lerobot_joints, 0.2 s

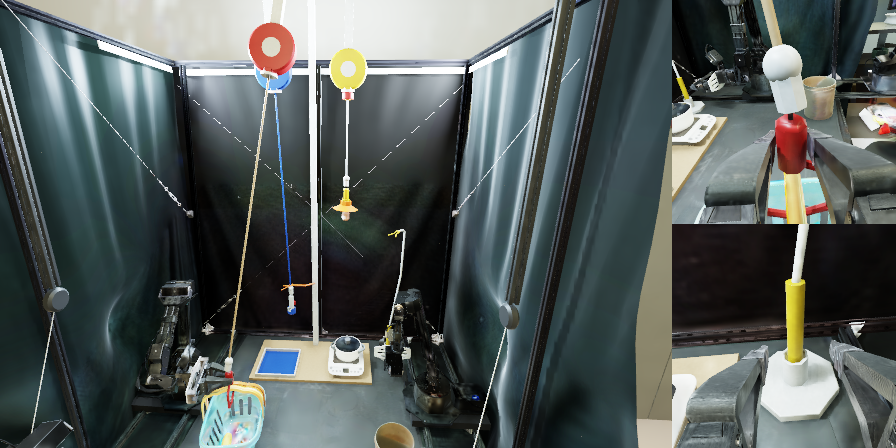R joints -16 15 74 76 -84 1, 256 -334 118, 100 0 -9, 0 -100 -2, 48. L joints -81 -12 48 89 89 -124, -191 210 280, 17 -98 -1, -98 -17 -3, 20. Camera -999 -168 1026, 96 6 -28, 6 -100 1
{"right_j1.pos": -15.6, "right_j2.pos": 14.9, "right_j3.pos": 74.0, "right_j4.pos": 75.6, "right_j5.pos": -84.5, "right_j6.pos": 1.2, "right_grip.pos": 80, "left_j1.pos": -80.8, "left_j2.pos": -12.1, "left_j3.pos": 47.9, "left_j4.pos": 88.6, "left_j5.pos": 89.1, "left_j6.pos": -124.4, "left_grip.pos": 33}

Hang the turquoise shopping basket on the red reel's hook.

{"right_j1.pos": -14.9, "right_j2.pos": 14.8, "right_j3.pos": 73.9, "right_j4.pos": 76.3, "right_j5.pos": -84.6, "right_j6.pos": 0.8, "right_grip.pos": 82, "left_j1.pos": -80.9, "left_j2.pos": -17.3, "left_j3.pos": 50.3, "left_j4.pos": 88.6, "left_j5.pos": 89.3, "left_j6.pos": -121.2, "left_grip.pos": 0}
